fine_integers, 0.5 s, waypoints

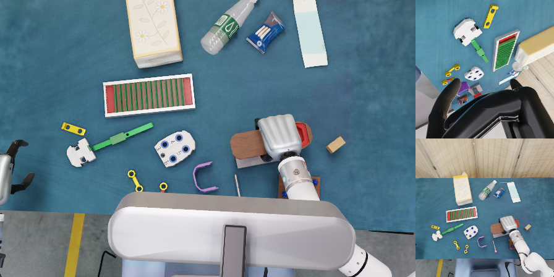R 392 -126 118, -11 48 -87, 98 22 -1, 57, tips -27 94 124, -41 139 140, -43 79 92, -54 79 74, -68 84 61. L 321 419 184, 42 -62 -67, 88 10 46, 65, tips 36 81 129, 53 140 138, 49 78 87, 63 78 74, 72 83 55. Camera 209 1 1117, 19 1 -98, 3 -100 0
39213,-12567,11802,-16877,-21055,-4411,5727,-2659,9413,12361,-4126,13922,14012,-4270,7926,9241,-5425,7891,7413,-6840,8421,6139,32081,41945,18407,16919,15696,-1569,6491,3580,8100,12928,5288,13985,13826,4944,7803,8664,6319,7818,7380,7219,8349,5465

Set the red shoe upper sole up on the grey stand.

39175,-12527,10343,-16825,-21031,-4388,3278,-2668,9389,12385,-4129,13880,14009,-4270,7926,9240,-5424,7891,7412,-6840,8421,6139,32055,41965,18417,16925,15699,-1557,7143,3567,8147,12900,5293,13927,13823,4944,7803,8664,6316,7817,7375,7219,8349,5465
